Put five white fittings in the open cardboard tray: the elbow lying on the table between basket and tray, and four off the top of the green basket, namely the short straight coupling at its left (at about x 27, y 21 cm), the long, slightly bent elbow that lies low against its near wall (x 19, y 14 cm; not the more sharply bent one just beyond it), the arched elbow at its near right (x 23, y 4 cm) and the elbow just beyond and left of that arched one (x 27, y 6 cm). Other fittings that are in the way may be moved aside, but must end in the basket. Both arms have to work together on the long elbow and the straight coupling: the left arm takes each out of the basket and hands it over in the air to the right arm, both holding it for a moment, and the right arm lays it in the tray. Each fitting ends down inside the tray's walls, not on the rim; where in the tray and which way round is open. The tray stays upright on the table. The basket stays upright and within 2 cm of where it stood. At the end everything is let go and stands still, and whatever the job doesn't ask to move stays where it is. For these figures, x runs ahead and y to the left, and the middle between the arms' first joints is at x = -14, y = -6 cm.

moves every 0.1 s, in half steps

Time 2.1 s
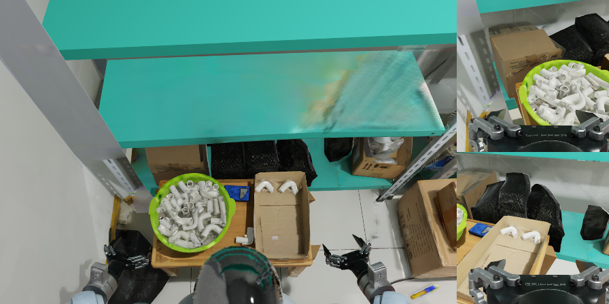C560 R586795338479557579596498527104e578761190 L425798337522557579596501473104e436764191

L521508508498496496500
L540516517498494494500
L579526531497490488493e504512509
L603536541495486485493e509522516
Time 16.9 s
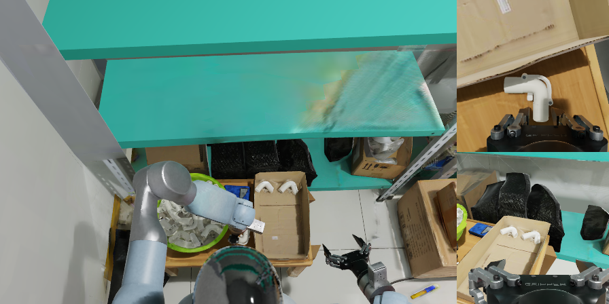C560 R586795338479557579596498527104e578761190 L505859352494600502469500405034e456711346

L502506499
L500506500
L500500500
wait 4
L500498500
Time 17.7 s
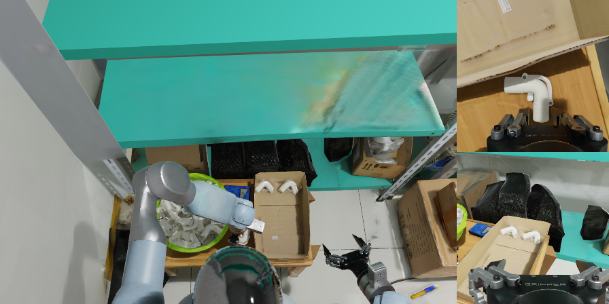C560 R586795338479557579596498527104e578761190 L505859352494600502470500405034e455711346

L500498500500500500466
L500498500500500500466
L500498500500500500476
L500498500500500500476
L501498502500500500476
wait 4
L500492500
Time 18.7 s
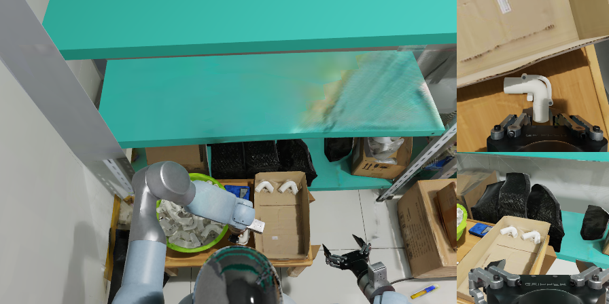C560 R586795338479557579596498527104e578761190 L505859352494600502470500405025e455711346

L500484500
L500472496
L497468493
L496466491
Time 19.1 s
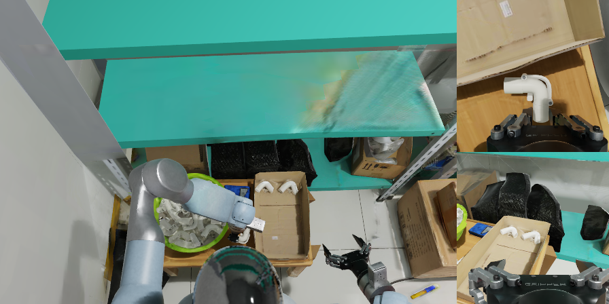C560 R586795338479557579596498527104e578761190 L505854352494600502470500405025e453707346

L494468492
L497480493
L498492496
hold
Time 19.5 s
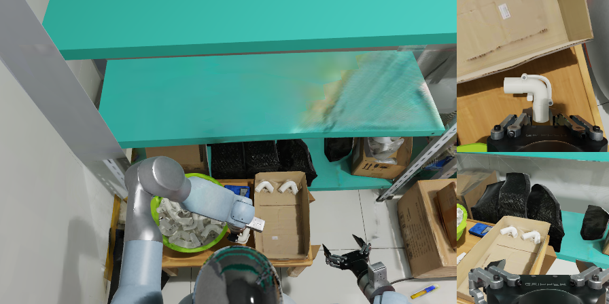C560 R586795338479557579596498527104e578761190 L504850351495600502470500405025e452704346

hold
hold
L496480486
L493462475
L492430466
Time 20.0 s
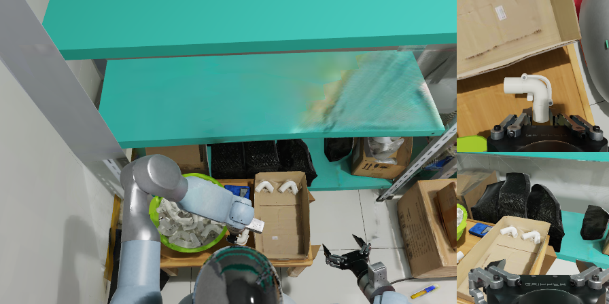C560 R586795338479557579596498527104e578761190 L503845347494600501470500405025e450699345

L492408462
L513392475500500496490e495394474
L530388485498498490490e486402469
L580430503494490470490
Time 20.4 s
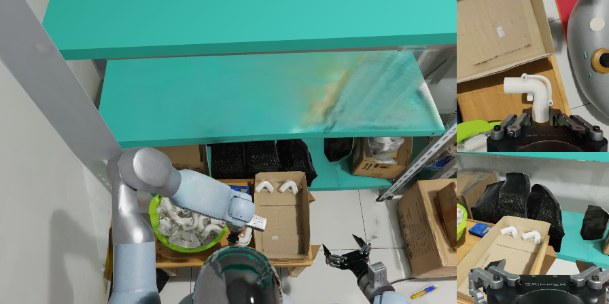C560 R586795338479557579596498527104e578761190 L508825342501600499472500404025e448684342

L620476516490482456490
L620532516489482459490
L611562515492486466490
L578594503494490481490
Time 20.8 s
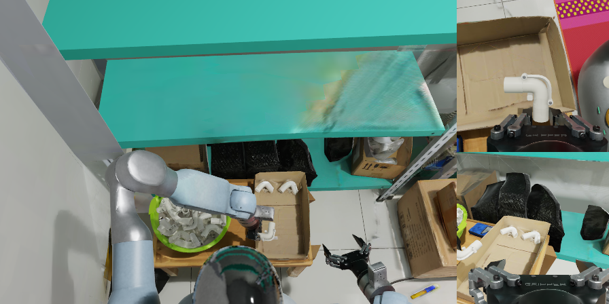C560 R586795338479557579596498527104e578761190 L530831345527596495483500402025e444696344

L556608498498494490490
L536604493
L524594494e520600502
L518566501e506580499
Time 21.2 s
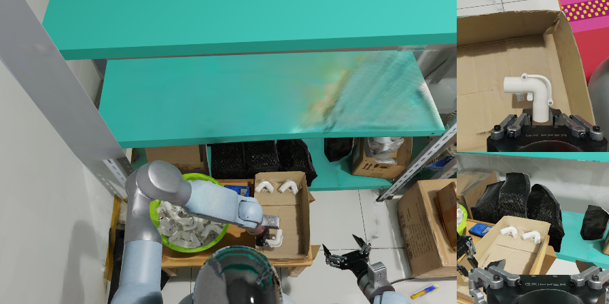C560 R586795338479557579596498527104e578761190 L538850344530595495484500401025e450713346

L514546496
L509520500498500501514
L504508500500500500510
L501502502500500500509
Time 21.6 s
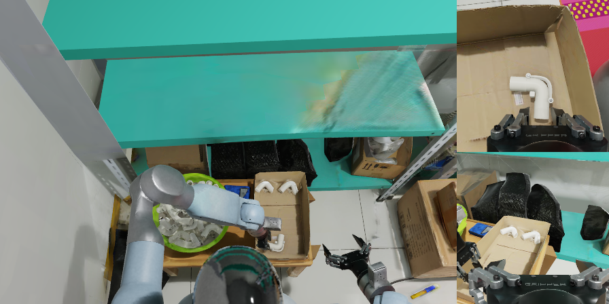C560 R586795338479557579596498527104e578761190 L539853344530595495484499401033e451719346

hold
hold
hold
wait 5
L494480502
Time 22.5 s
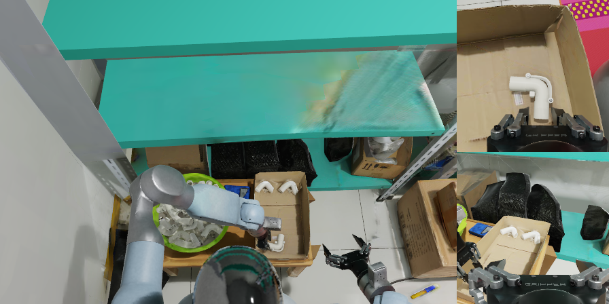C560 R586795338479557579596498527104e578761190 L539853344530595494484499401034e450718346

L488460503
L475424508
L466400508
L443390520502494504500e430418489
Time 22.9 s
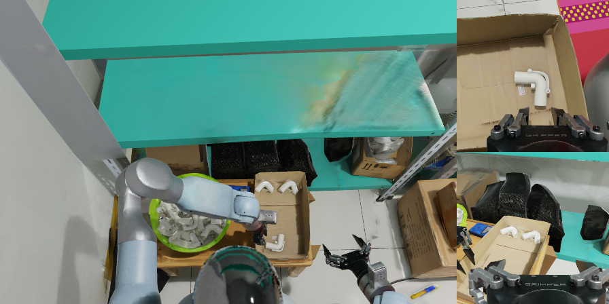C560 R586795338479557579596498527104e578761190 L533839346529596494485499401034e443707345

L426394525501488508500e429412481
L406420534500480511500
L393442544499476513500
L380470550499470518500
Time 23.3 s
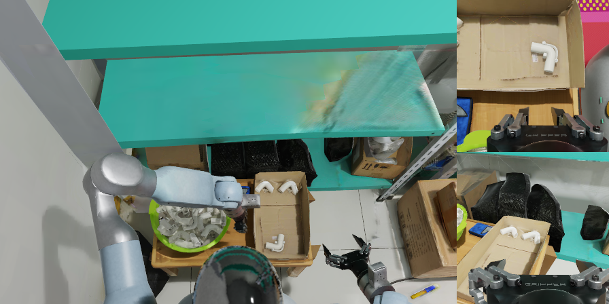C560 R586795338479557579596498527104e578761190 L513825354521598497501497400034e429693341

L378484555500468520500e464452476
L377496553500470520500e480450480
L373498564502468521500
L382510560502470519500
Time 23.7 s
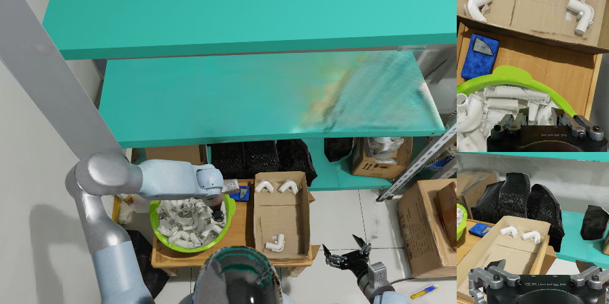C560 R586795338479557579596498527104e578761190 L489824364508600500523498403034e425686338

L394522552501474517500e506484498
L429536533500482511500e520496506
L461542521501490506500
L484528509
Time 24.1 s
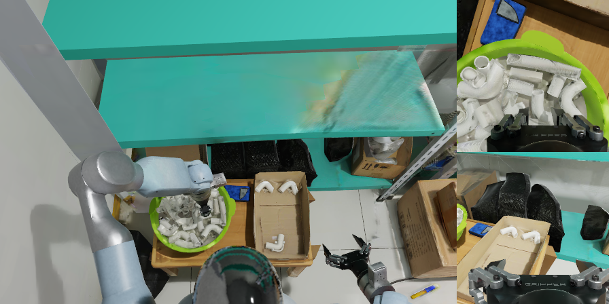C560 R586795338479557579596498527104e578761190 L477831370501600500533499406034e427686338

L493510503
hold
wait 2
L501518502
L500538504502502499500
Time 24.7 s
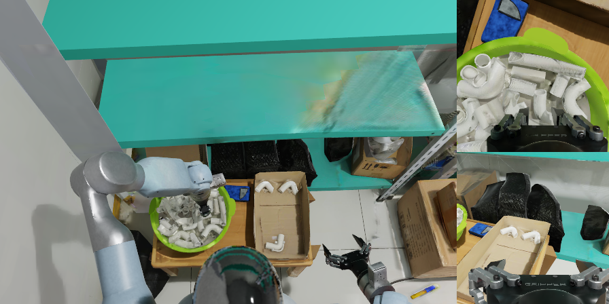C560 R586795338479557579596498527104e578761190 L477834371501600500533500406034e428688339

L497546499e535514515
L495540498e543506514
L493530503
L493528503
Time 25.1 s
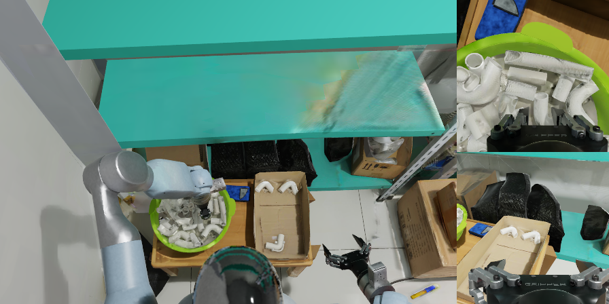C560 R586795338479557579596498527104e578761190 L477841371501600500533500406034e433690341

L497520499498500501466
L499508498498502501466e514500503
L498502501501500502477e512494502
L496502502501500502482
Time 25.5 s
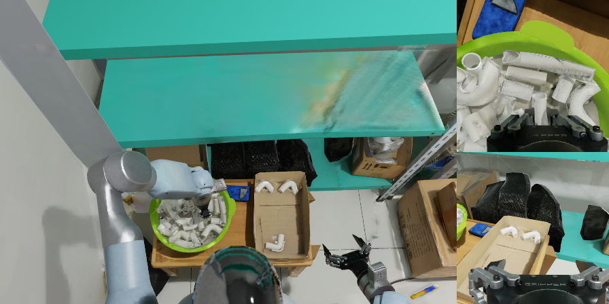C560 R586795338479557579596498527104e578761190 L477842371501600500533500405019e435691342

L496502500500500500482
L497502499500500500482
hold
hold
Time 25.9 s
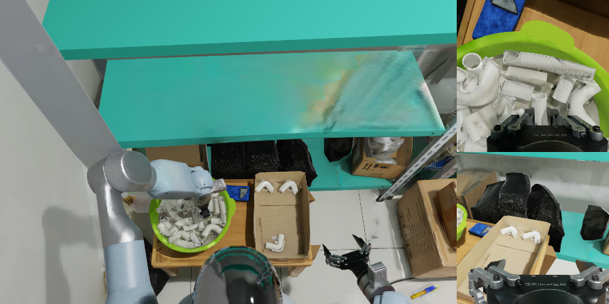C560 R586795338479557579596498527104e578761190 L477842371501600500533500405019e435691342

hold
hold
L497478499
L497456499
L510416502
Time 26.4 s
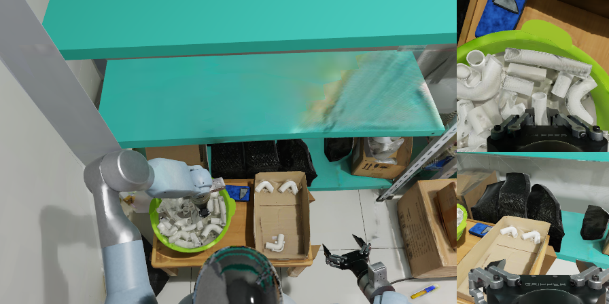C560 R586795338479557579596498527104e578761190 L476837370500600500533500406019e435687341

L520388502501502497490e501408467
L577408506505504487490e516432478
L616442506507504482490
L643482499505506481490
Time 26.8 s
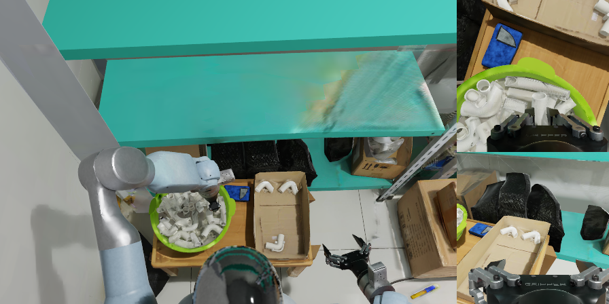C560 R586795338479557579596498527104e578761190 L491823371508600503532500405019e437677338

L649498503506506478490
L651510502506504478490
L648512504506504478490
L639532505505504481490e532580528
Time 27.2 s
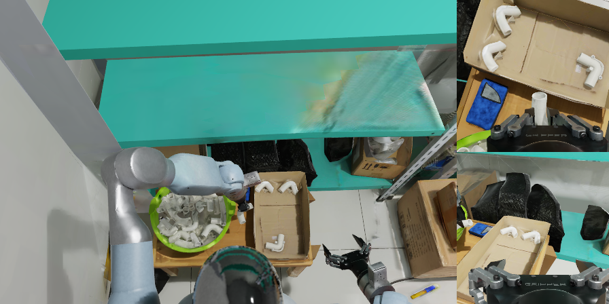C560 R586795338479557579596498527104e578761190 L520825372523597506528500404019e446686342

L623554508504504483490e530600529
L594582505502502488490
L571598508501500493490
L544594511e527608508
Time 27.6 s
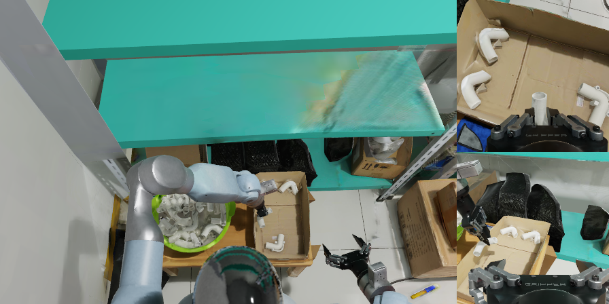C560 R586795338479557579596498527104e578761190 L536842373529596507526499404019e454705346

L529586511e514602503
L524558509
L519538505
L513514505499500498516
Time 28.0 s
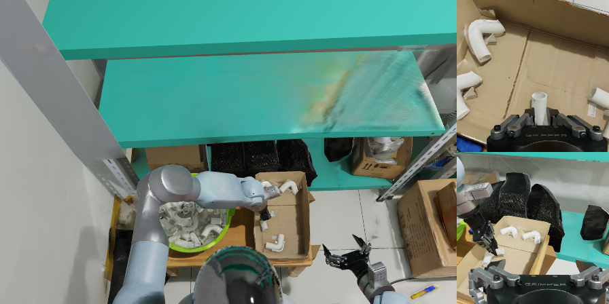C560 R586795338479557579596498527104e578761190 L540854374529595507527499404020e456718346

L507502501500500500516e496514500
L505496502500500500514e493508499
L507496501499498498505
L505496502
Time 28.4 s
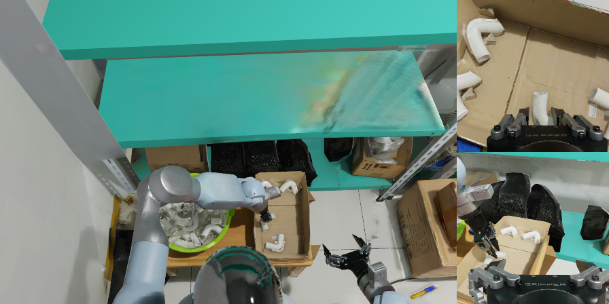C560 R586795338479557579596498527104e578761190 L540854374528596507527499404034e456720346

L505496502
L503496503
L501496502
hold
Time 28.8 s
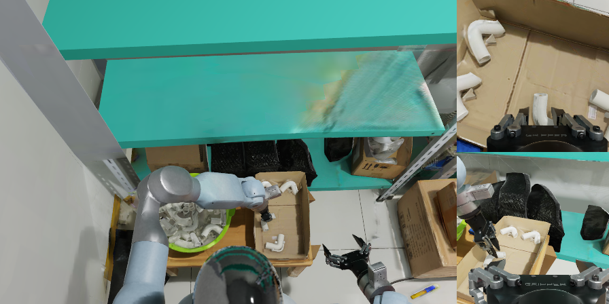C560 R586795338479557579596498527104e578761190 L540854374529595507528499404034e456719346

hold
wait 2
L495476498
L488454497
L472416495
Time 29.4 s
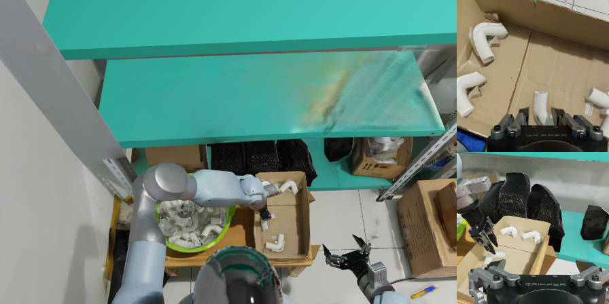C560 R586795338479557579596498527104e578761190 L538847374529596507528499404034e452714346

L460394487500500500500
L433388481498492505500e419414489
L411398471495486509500e418412481
L387430462492480512500
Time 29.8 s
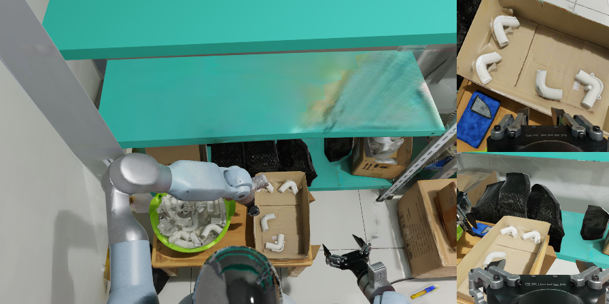C560 R586795338479557579596498527104e578761190 L523827370524597507536498407034e437698344

L371458460492474517500
L362486453489470520500
L363494455489470520500e467438473
L370510461489472520500e480448478
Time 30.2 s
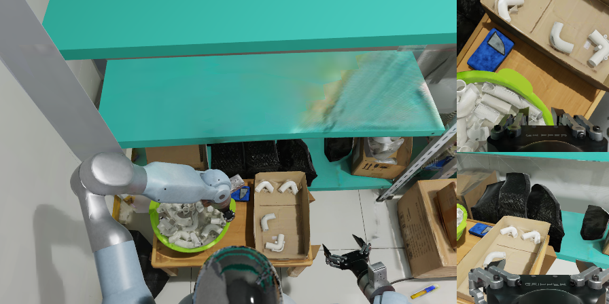C560 R586795338479557579596498527104e578761190 L496824362510599503556497417034e426688339

L373520468492474521500
L415538476495482513500
L453548483496492506500
L483534490e524500509
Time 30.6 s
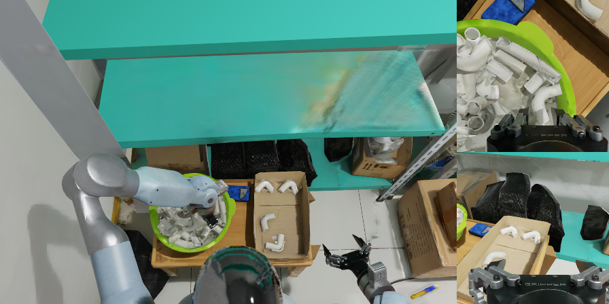C560 R586795338479557579596498527104e578761190 L481831358502600500564499424034e423687337

L490514498e524488505
L496498506
hold
hold
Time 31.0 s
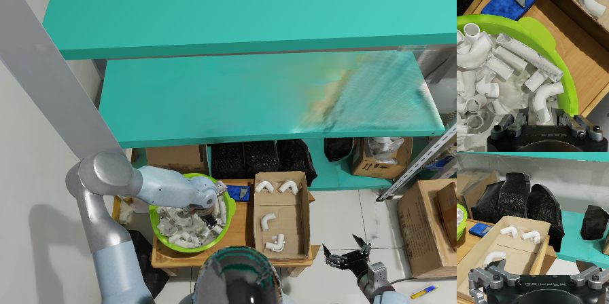C560 R586795338479557579596498527104e578761190 L480831358501600500565499424034e426686338

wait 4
L500522500
L502542499500498500500
L498548494e538516516
L497540497e541506515
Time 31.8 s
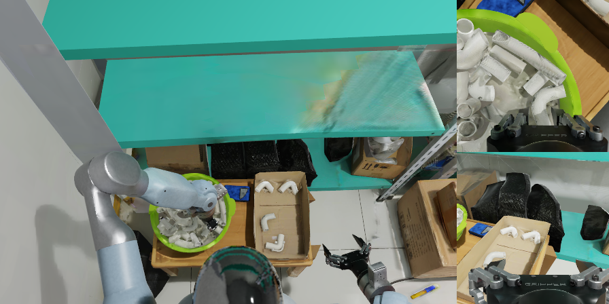C560 R586795338479557579596498527104e578761190 L481838358502600500565499424034e429689340

L494530502
L496528500
L498518496500500500466
L500508496500500500466
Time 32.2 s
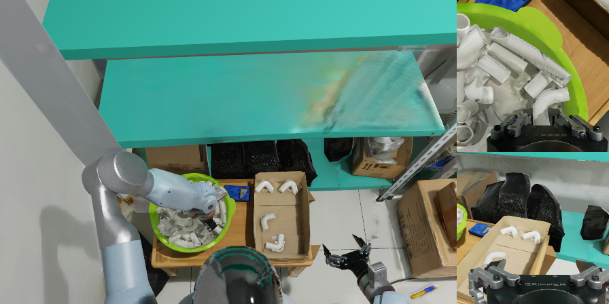C560 R586795338479557579596498527104e578761190 L481842358502600500566499424021e432690341

L500502500501500502477e510498502
L499502498501500502482
L499502498500500500482
L499502498500500500482
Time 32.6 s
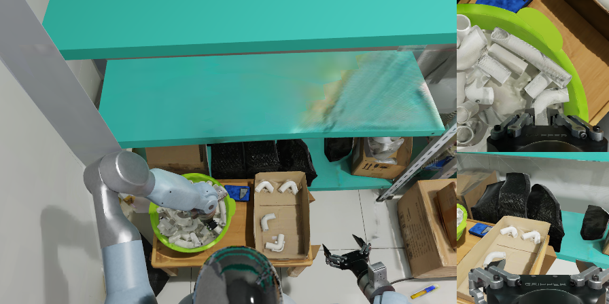C560 R586795338479557579596498527104e578761190 L481842359501600501566500425019e433690341

hold
L498502496
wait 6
L499478498
L499454498
L512412508
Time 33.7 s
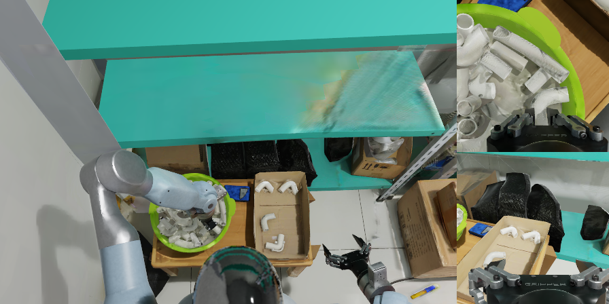C560 R586795338479557579596498527104e578761190 L480837358500600500566500425019e433686340

L526384515503502497490
L574410540508506488490
L612452558513508484490e542480501
L635488566514510481490e559516520
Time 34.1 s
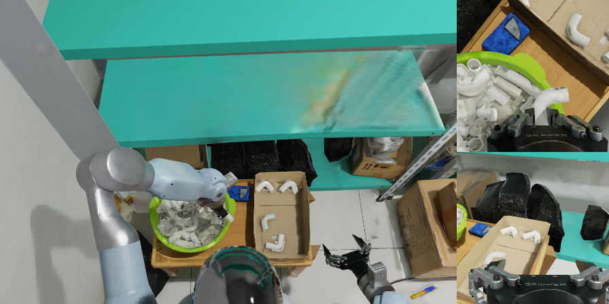C560 R586795338479557579596498527104e578761190 L496823365508600506562499422019e436678338

L637500569514510481490
L634508568512508482490
L638508571512510482490
L630526568513508484490e540584526
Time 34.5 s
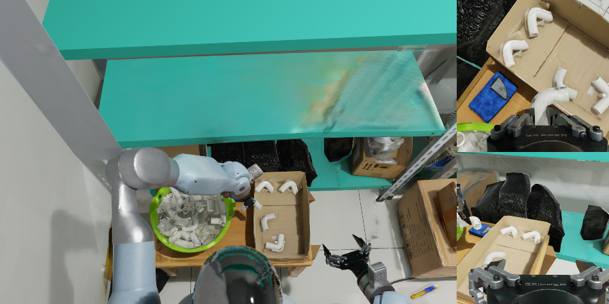C560 R586795338479557579596498527104e578761190 L522825378521597513556499417019e448688343

L620542566511506484490e535604526
L592576545504502489490
L571596539504500494490
L545598528e530618504
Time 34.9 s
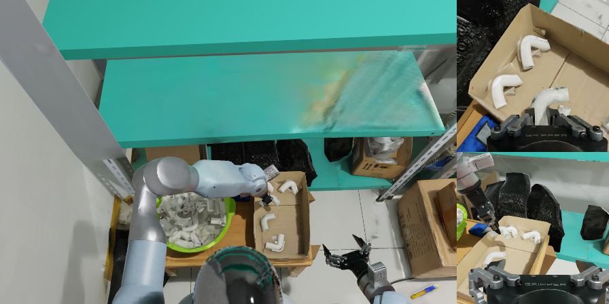C560 R586795338479557579596498527104e578761190 L539841387526595517553500416019e456708346

L531590521e509622496
L521562517
L516542511
L512514508499498498519
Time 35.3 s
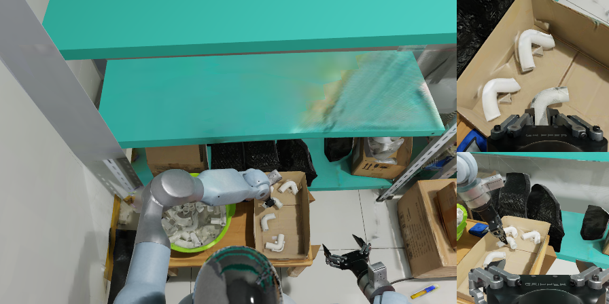C560 R586795338479557579596498527104e578761190 L542853389526595517554500416020e457725345

L508502503499500498519
L504494505499500498517
L502496504499500498505
L502496504
